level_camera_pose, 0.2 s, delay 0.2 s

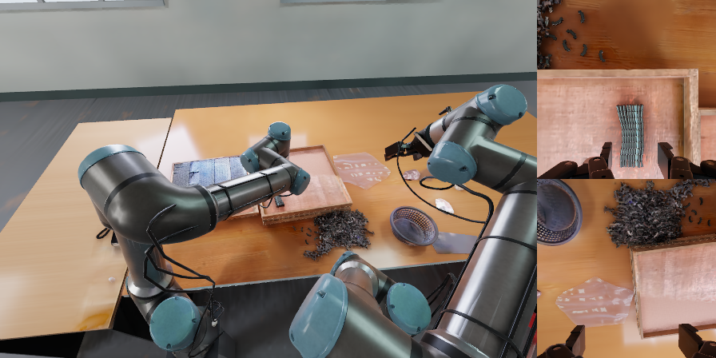R 406 513 517, -7 89 45, -100 -4 -6, 87. L 37 784 605, 1 100 0, -99 1 -17, 48. Camera 925, 0 76 64, 100 1 0
R602628379493589545400496494087 L509696401501600500401501483048

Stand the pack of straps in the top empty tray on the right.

L509687401501600500401500483047
